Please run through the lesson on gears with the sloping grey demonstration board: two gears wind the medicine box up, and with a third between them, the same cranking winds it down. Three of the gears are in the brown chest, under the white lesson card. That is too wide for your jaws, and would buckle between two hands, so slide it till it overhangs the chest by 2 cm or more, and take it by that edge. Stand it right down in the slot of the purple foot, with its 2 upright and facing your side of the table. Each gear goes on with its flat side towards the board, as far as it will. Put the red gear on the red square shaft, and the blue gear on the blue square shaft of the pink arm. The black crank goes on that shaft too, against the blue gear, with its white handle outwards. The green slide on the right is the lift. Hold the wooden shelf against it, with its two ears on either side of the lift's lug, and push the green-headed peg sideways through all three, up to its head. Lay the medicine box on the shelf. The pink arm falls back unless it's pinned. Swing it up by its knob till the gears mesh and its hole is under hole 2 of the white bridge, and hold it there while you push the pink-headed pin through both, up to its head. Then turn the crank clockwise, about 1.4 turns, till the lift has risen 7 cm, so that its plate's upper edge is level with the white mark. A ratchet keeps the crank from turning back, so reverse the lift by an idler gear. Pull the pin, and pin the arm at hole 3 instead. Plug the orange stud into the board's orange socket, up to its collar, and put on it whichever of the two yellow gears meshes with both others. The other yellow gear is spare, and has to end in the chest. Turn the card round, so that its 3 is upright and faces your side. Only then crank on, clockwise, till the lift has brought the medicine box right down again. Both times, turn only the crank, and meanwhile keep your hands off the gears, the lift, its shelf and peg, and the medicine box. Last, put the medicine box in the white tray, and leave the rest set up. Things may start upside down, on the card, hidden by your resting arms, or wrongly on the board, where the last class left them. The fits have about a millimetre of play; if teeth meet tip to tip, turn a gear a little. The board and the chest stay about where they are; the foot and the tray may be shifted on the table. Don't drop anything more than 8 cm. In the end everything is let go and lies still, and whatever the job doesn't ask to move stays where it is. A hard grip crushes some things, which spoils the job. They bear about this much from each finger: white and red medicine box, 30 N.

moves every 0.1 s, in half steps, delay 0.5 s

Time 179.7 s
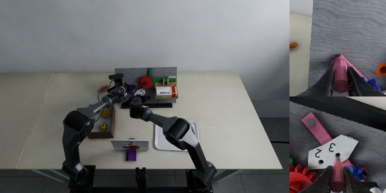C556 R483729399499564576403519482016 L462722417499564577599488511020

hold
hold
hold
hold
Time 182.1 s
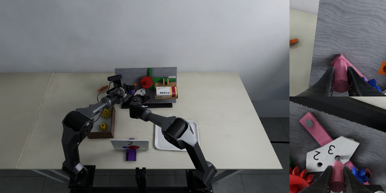C556 R483731401499563577404520483015 L461723416499564576598486513020

R499510512
R499514518
R499516520
R499516518
R499514516
R499510512
R499506508
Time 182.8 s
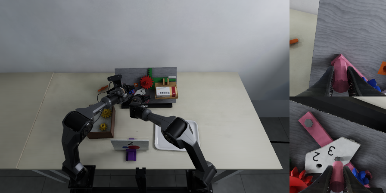C556 R483732402499563578404521482015 L461723416499564576598486513020

R498502504
R498504504
R498504502
R498504502
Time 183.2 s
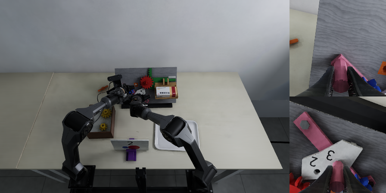C556 R483735405499563578404521482015 L461723416499564576598486513020

R498504502
R500504502
R498504502
R498504502
R500502502
R500504502
R498504502
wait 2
R500504502500498500523 L500498500500500500523
R500504502500498500523 L500500500500500500523
R500502502500500500518 L498500500500498500518
R502496498 L494500498
R502494496 L494500498
R502494496 L492500499
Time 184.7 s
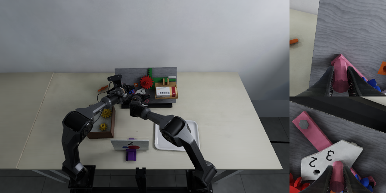C556 R483735406499563578404521482017 L461723416499564576598486513022

R502496496 L494500500
R501490486 L495494490
R501482478 L495486480
R507466457500502502500 L493472458496500506500
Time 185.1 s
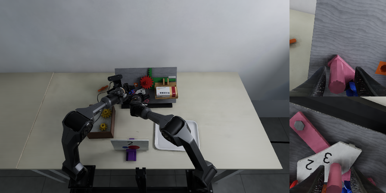C556 R483736406498563578404520481037 L462723416501564577598485512041

R514452441500504502500 L488456439493500508500
R550446431499514508500 L466464442479502519500
R580446429499522512500 L447480453466504530500
R610452431497530518500 L430504470450512535500
R628456436497536520500 L419514483442518534500
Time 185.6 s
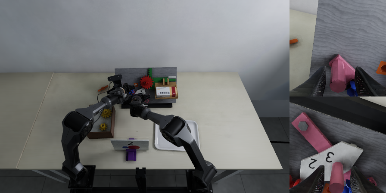C556 R483735405499563578404521482037 L461722415499564577598486513041

R636458439499540522500 L414524496439532524500
R640458439499540522500 L414538500437540516500
R638460437497540522500 L416548507442552502500
R638462435497540522500 L419552513447558489500
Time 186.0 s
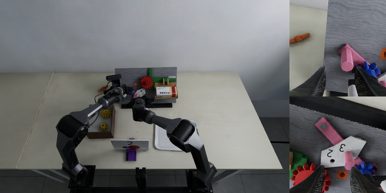C556 R491726394502563578402516489037 L457717407493572569599498512041

R638464433495540522500 L421556521464564476500
R638466431495542522500 L426558529476566465500
R634468431495540522500 L430562539497568460500
R630468431495538522500 L433562546513566455500
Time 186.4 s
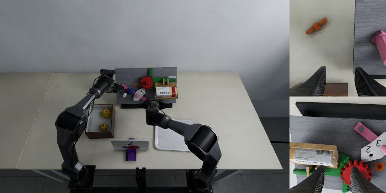C556 R512718384510564576401505509037 L442720408491590543599512495041

R605476445495530516500 L435564552531562456500
R579484457495522512500 L438562560543556457500
R544498473494512506500 L440562566558548464500
R521504483496506504500 L441562572568542468500
